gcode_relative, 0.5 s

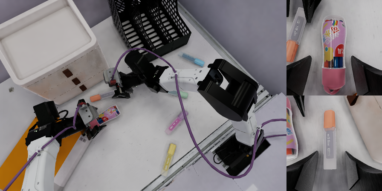R 466 -26 28, 35 84 -40, 93 -37 4, 48. L 406 74 36, -9 -86 -50, -99 11 -1, 76. Camera 211 0 753, 22 -16 -96, -60 -80 -1

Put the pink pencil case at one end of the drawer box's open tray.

T1 G91 G1 X-0.3 Y-0.4 Z-0.8 A0.0 B0.0 C0.0 S48.1
T2 G91 G1 X-0.4 Y0.5 Z-0.3 A0.0 B0.0 C0.0 S74.8
